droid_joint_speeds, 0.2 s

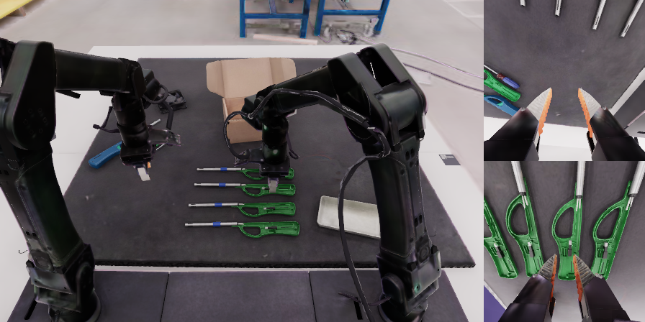R joints 37 121 82 -54 0 -56, 319 -85 35, -3 -2 -100, 100 -5 -3, 27. L joints -10 102 71 -60 0 68, 311 223 98, -1 0 -100, -98 -17 1, 40. Camera -220 -7 623, 73 0 -69, 0 -100 -1

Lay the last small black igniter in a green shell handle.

[0.00, -0.42, -0.12, -0.31, 0.00, 0.00, 0.41, 0.00, 0.00, 0.00, 0.00, 0.00, 0.00, 0.56]
